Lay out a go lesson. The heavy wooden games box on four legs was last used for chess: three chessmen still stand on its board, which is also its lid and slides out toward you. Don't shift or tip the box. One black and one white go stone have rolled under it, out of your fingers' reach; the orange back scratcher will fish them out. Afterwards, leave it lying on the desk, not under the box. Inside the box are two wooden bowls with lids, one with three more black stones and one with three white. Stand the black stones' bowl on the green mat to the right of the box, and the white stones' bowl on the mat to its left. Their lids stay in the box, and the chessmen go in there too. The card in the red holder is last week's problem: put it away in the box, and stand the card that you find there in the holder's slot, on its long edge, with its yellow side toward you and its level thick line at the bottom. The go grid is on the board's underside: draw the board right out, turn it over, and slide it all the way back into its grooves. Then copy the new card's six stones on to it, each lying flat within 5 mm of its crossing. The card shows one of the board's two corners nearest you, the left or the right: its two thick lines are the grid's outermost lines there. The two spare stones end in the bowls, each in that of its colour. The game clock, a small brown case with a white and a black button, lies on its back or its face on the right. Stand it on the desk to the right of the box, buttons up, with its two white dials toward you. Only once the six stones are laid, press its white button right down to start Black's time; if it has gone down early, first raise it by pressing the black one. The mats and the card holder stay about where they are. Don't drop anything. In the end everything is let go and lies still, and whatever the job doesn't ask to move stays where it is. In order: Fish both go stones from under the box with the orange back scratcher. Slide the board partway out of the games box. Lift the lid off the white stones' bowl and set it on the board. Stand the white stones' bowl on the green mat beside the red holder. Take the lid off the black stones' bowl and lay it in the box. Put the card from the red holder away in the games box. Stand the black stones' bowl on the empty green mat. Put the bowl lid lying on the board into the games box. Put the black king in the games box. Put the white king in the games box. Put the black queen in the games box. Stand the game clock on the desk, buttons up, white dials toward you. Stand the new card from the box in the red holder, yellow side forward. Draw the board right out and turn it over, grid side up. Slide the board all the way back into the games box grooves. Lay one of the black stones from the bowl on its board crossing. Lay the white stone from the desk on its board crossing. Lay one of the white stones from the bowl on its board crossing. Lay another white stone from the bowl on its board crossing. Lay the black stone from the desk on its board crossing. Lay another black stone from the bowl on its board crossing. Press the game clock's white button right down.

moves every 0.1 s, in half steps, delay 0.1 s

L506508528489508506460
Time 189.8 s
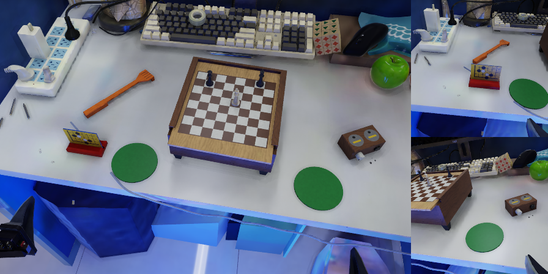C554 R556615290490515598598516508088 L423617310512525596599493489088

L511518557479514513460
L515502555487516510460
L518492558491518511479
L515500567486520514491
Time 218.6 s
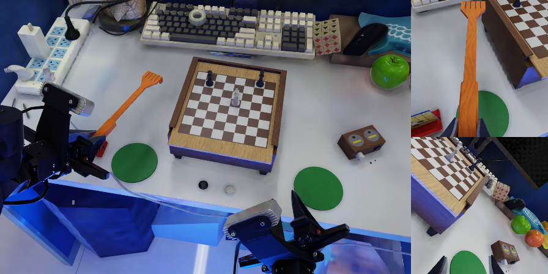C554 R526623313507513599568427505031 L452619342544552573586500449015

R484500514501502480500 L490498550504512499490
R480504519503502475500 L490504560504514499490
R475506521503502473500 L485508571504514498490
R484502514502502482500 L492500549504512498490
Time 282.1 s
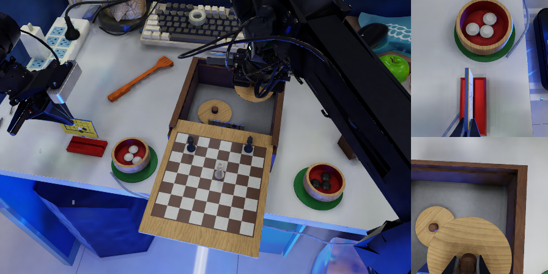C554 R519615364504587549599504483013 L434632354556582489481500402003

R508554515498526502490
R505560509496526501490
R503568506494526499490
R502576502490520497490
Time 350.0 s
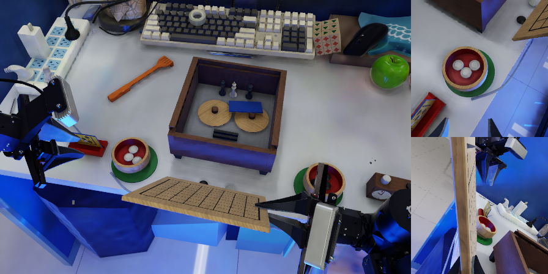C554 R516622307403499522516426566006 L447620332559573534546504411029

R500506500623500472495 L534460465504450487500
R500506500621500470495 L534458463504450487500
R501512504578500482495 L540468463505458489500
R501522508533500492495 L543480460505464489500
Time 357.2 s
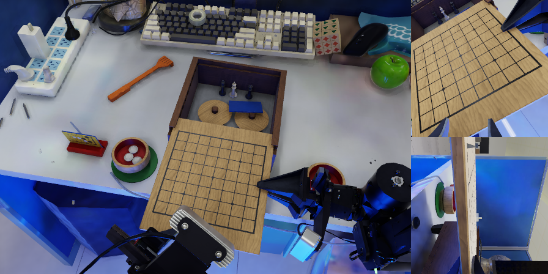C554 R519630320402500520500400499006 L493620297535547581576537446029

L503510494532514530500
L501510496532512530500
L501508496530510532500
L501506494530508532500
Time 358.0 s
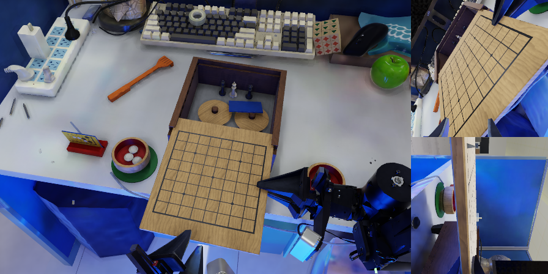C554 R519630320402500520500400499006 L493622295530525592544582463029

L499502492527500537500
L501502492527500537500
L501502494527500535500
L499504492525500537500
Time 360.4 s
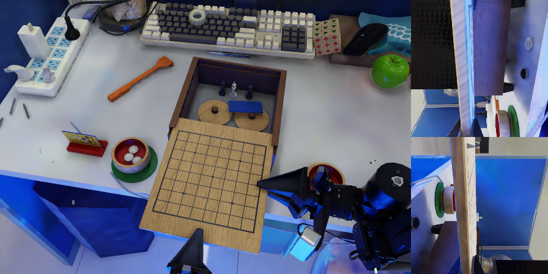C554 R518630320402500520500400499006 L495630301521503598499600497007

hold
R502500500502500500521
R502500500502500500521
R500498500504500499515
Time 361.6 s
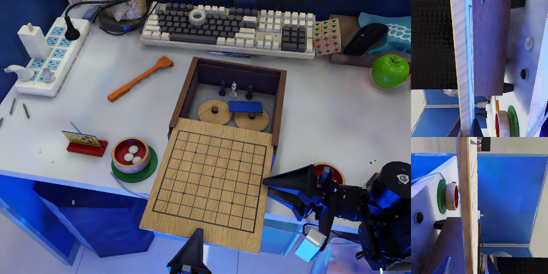C554 R522630320403502522498400500025 L495630301521503598499600497007

R539510493494518489500
R536510497492514485500
R536504497491512481500
R538500497491510479500
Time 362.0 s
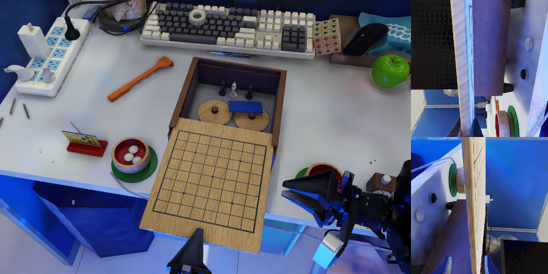C554 R530629319406511533489401503025 L495630301521503598499600497007

R524508495492506487500
R517508494493504489500
R518504496495504491500
R520500497495504491500
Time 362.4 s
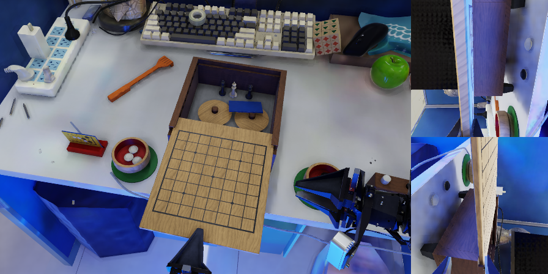C554 R536629319410522537479403508025 L495630301521503598499600497007

R518500496495504491500
R516500496495502491500
R516500498495502493500
R516500496495504493500
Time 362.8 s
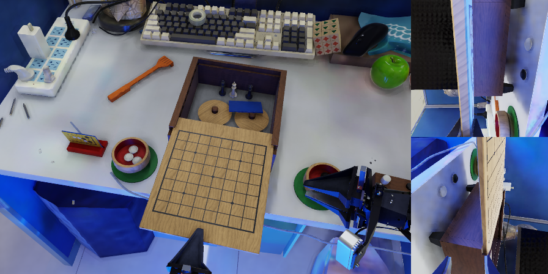C554 R539629318412529538474404511025 L495630301521503598499600497007

R510500497496502497500
hold
hold
hold
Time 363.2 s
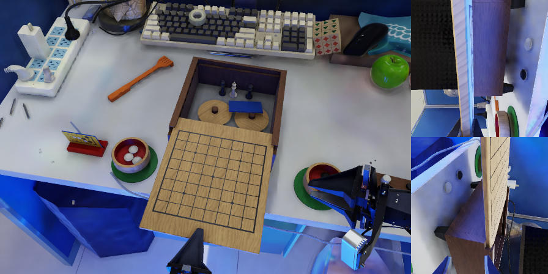C554 R540629318413531539472405512025 L495630301521503598499600497007

hold
L496498501
L490496503
L487494506
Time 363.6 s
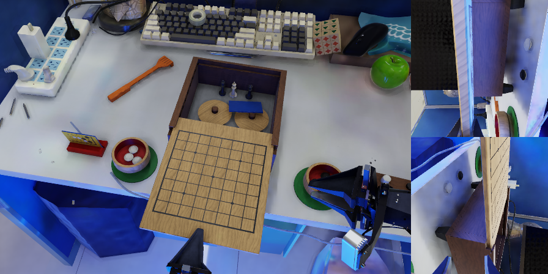C554 R540629318413531539472405513025 L495630301522503597499600497007

L483490508
L486492514
L490494517502494500494
L492494515502492500494
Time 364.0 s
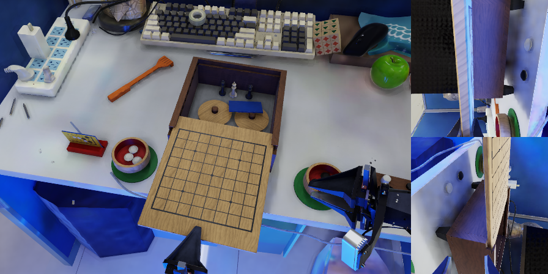C554 R540629318413531539472405513025 L494630303525503597499600497007

L490494517502492500494
L490496519500492500495
L491496521500492500495
L491496521502492500495
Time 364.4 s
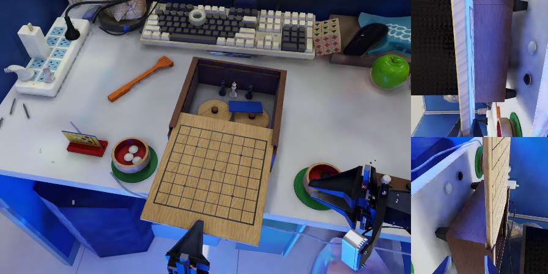C554 R540629318413531538472405513025 L495629305525503597499600497006

L491498521502492500495
L491496521502492500495
L489496522500490500495
L488498520500490500495
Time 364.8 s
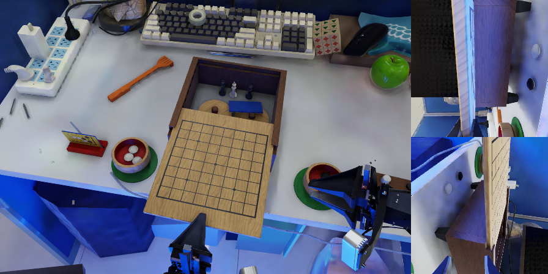C554 R540629318413531538472405513025 L496629308526502597499600498006

L488498520500490500495
L489498522502490500495
L487498522502490500495
L487498522502490500495
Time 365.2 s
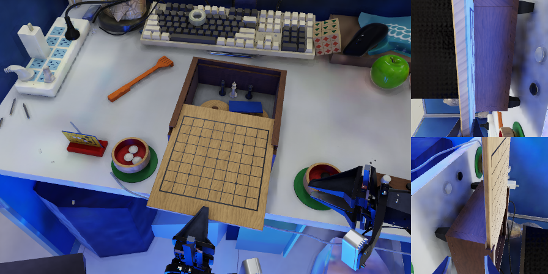C554 R540629318413531538472405513025 L497629310526502597499600498006

L487498522500490500495
L487498522500490500495
L487498522500490500495
L487498522500490500495
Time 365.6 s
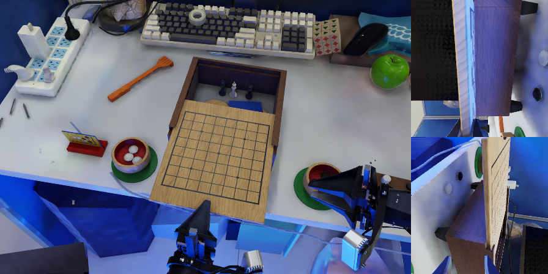C554 R540629318413531538472405513025 L498629313526502597499600498006

L487498522500490500495
L487498522502488500495
L489498522502488500495
L487498522502490500495
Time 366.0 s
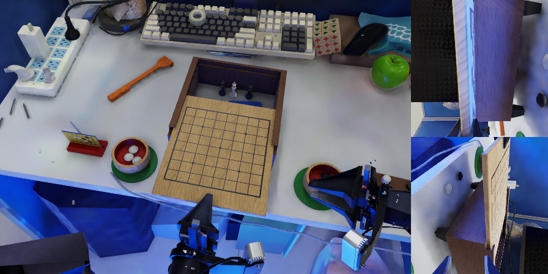C554 R540629318413531538472405513025 L499629316526501597500600499006

L487498522500490500495
L487498522500490500495
L487498522500490500495
L489498522500490500495
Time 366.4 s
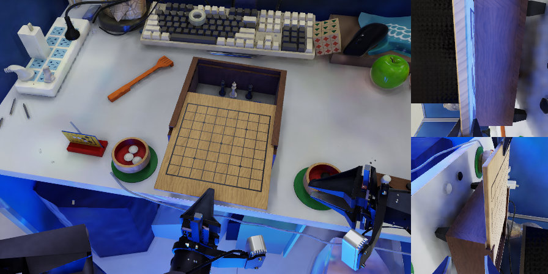C554 R540629318413531538472405513025 L499629318526501597500600499006

L500500500500500500495
L500500500
hold
hold
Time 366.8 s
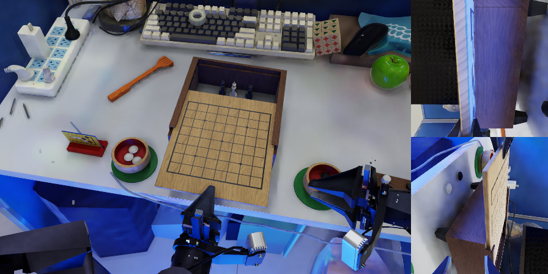C554 R540629318413531538472405513025 L500629319526501597500600499006

hold
R502502504489508493500 L496500501
R507506509476516489500 L494498501500496500495
R510510515466524486500 L494498501
R510512515464524485500 L492498499500494500495
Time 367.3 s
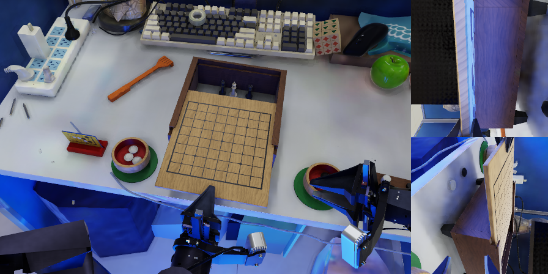C554 R541629319417539541469408525025 L500629319526501597500600499006

R512514513462524485500 L492498499500492500495
R514514512462524485500 L490498499500492500495
R513514510462526485500 L490498501500492500495
R511512511464526485500 L490498501500492500495
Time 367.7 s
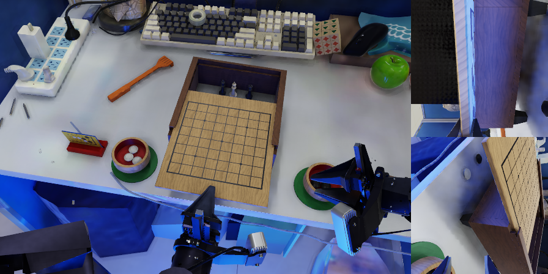C554 R543631322426553541467418546025 L500629319526501597500600499006

R511512511464526485500 L490498501500492500495
R513512510464526485500 L490498501500492500495
R515514508462526485500 L490498501500494500495
R515516506462526485500 L492498501
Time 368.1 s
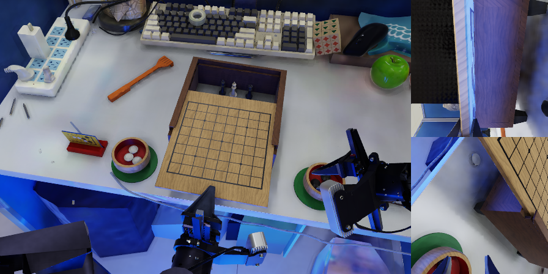C554 R544632324438569537469435569025 L500629319525501597500600499006

R515516506462524485500 L492498501
R513516506462524485500 L492498501
R513516506462526485500 L492498501
R515514504461526483500 L492498501
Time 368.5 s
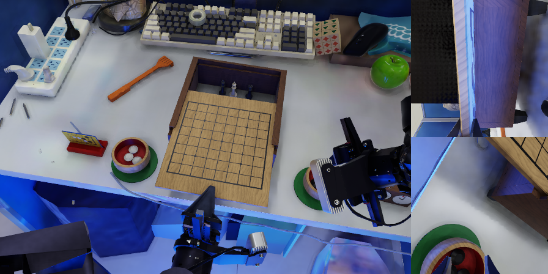C554 R546634326448581528475455586025 L500629319525501597499600499006

R515514504463526483500 L494498501
R514514502463524483500 L494498503
R514512502462524485500 L495498505
R516512502462524485500 L495500505
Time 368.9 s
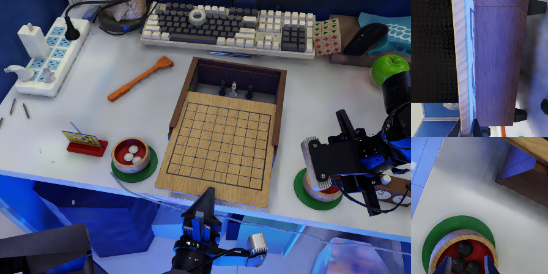C554 R548636329458589517483474595025 L500629318525501597499600499006

R512510496474516487500 L494500503
R509508495476516487500 L496498502
R510506503472520485500 L496500502
R510506501478516489500 L496500502
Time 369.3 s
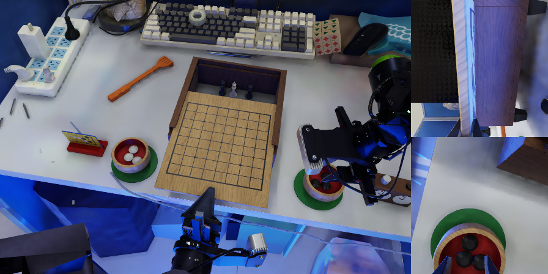C554 R549637331466594504494493600025 L500629318525501597499600499006

R509506493487508492500
R505500493495502495500
R505500495
R506502497
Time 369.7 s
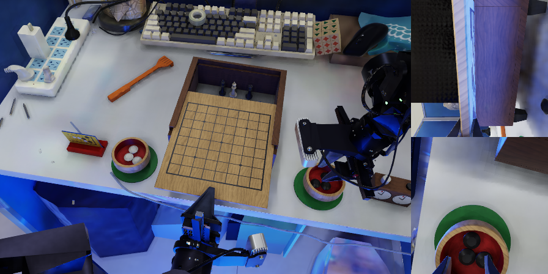C554 R550637330467595500497499600025 L500629318525501597499600499006

R504502498
hold
hold
hold
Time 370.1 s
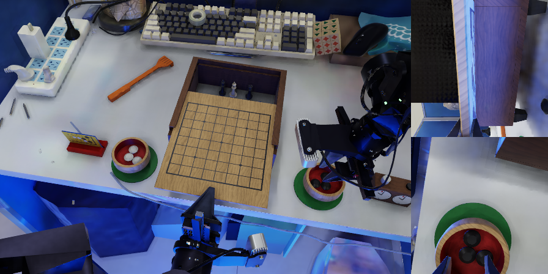C554 R550638330469595500497499600025 L500629318525501597499600499006

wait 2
L495500507
L493500511500496500495
L494500515
L496500519
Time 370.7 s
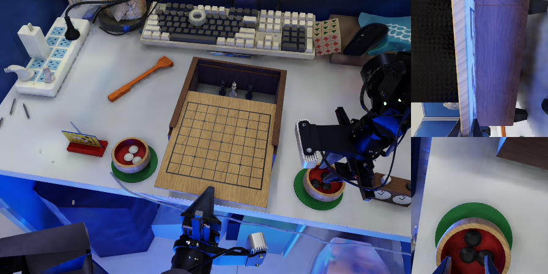C554 R550638330469595500497499600025 L499629319524501597499600499006

L500502516
L502502518
L502502518
L503502520
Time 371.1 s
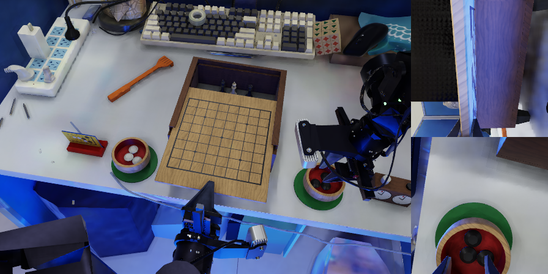C554 R550638330469595500497499600025 L499629322523501597499600499006

L505500520
L505502520
L505502520
L507502519
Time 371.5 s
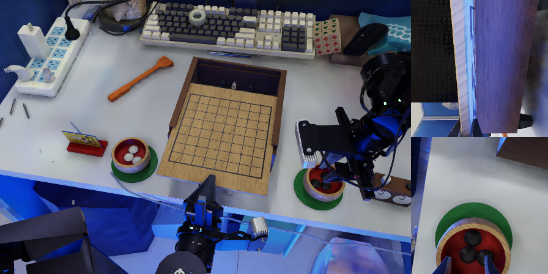C554 R550638330469595500497499600025 L500629324523501597499600499006

L507502519
L507502519502502500495
L507502519
L509500519
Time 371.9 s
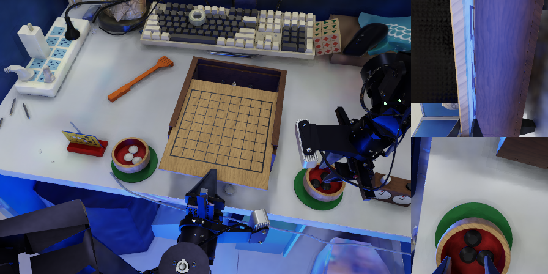C554 R550638330469595500497499600025 L500629327522501598499600499006

L509500519
L509500519
L509500519
L510500517
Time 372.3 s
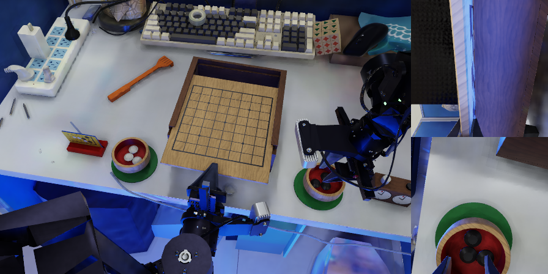C554 R550638330469595500497499600025 L501629330522501598499600499006

L510500517
L510500517
L510500517
L512500519
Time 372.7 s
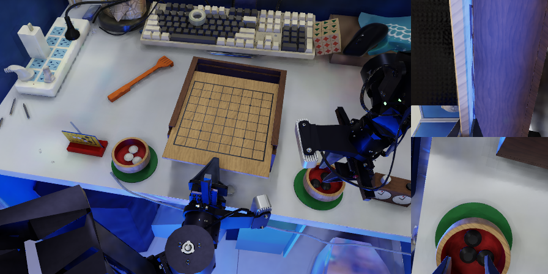C554 R550638330469595500497499600025 L502629333521501598499600499006

L512500519
L512500519502506500495
L512500517502506500495
L514500516502506500495
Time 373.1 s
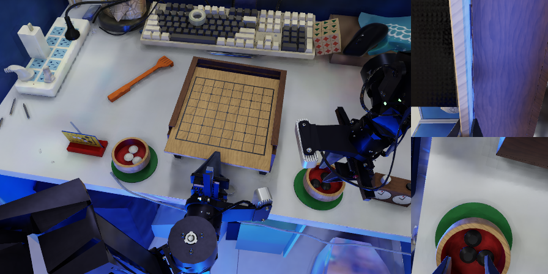C554 R550638330469595500497499600025 L502629336521501598499600499006

L514498514502506500495
L514498512500506500495
L514498512500506500495
L513498510502508500495
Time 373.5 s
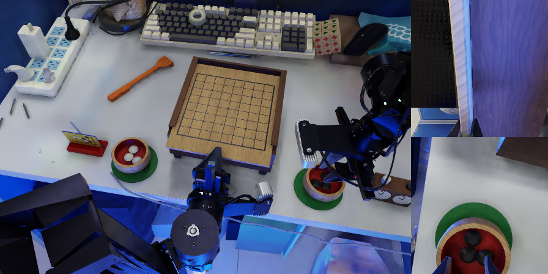C554 R550638330469595500497499600025 L503629338520501598499600499006

L513500508502508500495
L513498508502508500495
L513498508502508500495
L513498508500508500495
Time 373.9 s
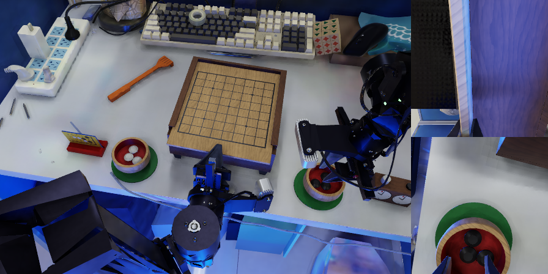C554 R550638330469595500497499600025 L503629340520501598499600499006

L513498506500506500495
L513500506500506500495
L513500506500508500495
L500500500500500500495
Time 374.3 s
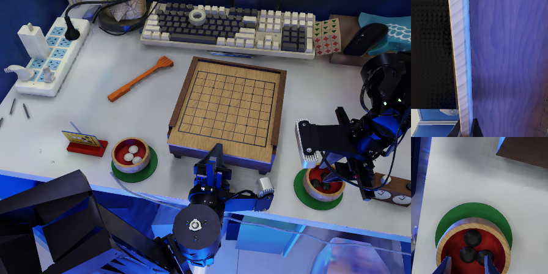C554 R550638330469595500497499600025 L503629340520501598499600499006

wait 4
R502504504500500512500 L500500502500500500514
R503508506499500524500 L500500502500500500507
R495532505499498522500 L504500499500502500518
R488556504499498510500 L523498493500512500512
R484552504 L523498479496514501508
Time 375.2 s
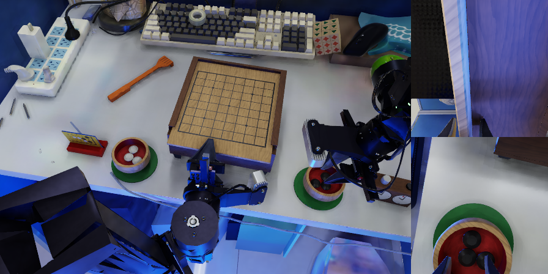C554 R551641330461592499498500600025 L500630341514501599499600499021

R487534506 L512500470492510501500
R493520507 L502498467492504501500
R495516505 L498498468490502501500
R496512502 L501504476481498490500
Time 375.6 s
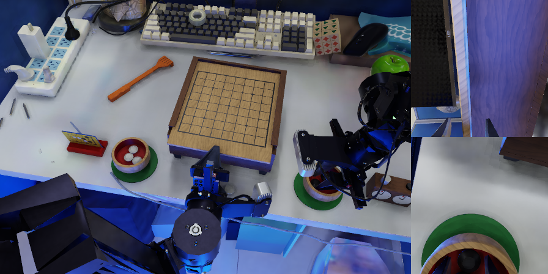C554 R549647330461592499496499600025 L502630336519506598498600495026

R496508501 L506508483473494479500
R496506501 L506514487468492472500
R496506501 L506518487466492470500
R496506501 L504518487466492470500
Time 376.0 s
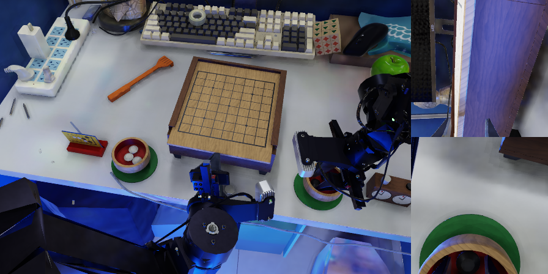C554 R549647330461592500496499600025 L502631333517519597510597479026

R496506501 L506518487466492470500
R498504500499500504475 L508516487466492470500
R498502500500500502475 L510516485466492470500
R500502500500500500483 L508516485466492470500
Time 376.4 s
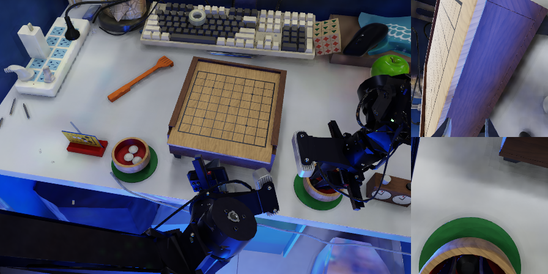C554 R548648330459591499497499600018 L503634331516538591532586459026

R500502500500500500483 L508518485466494470500
R502490500500500500483 L506516487464492470500
R502478500 L507514489464492470500
R500456500 L505512489468492474500
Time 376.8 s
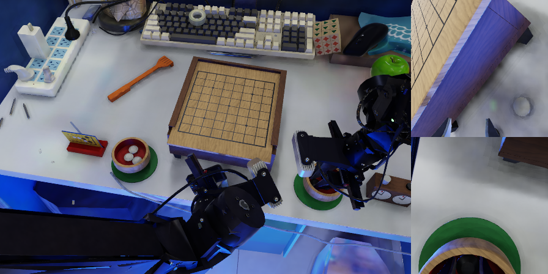C554 R548647330459591499497499600018 L504637329519551584546571446026

R500444498 L505512491475494479500
R499442496 L505508493482496482500
R499454494 L503504496486498486500
R501472494 L505504495479496480500
